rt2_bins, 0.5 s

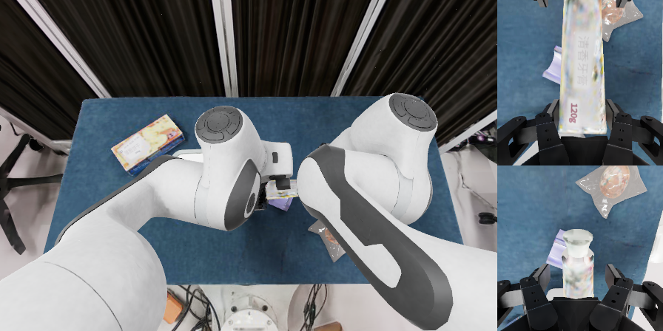R 422 -130 213, -1 20 -98, -100 -5 0, 66. L 414 -11 190, 1 -23 -97, -100 -6 0, 51. Camera 204 10 864, 37 2 -93, 5 -100 0

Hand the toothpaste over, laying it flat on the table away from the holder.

0 128 129 125 128 128 128 56 128 128 127 128 128 128 221
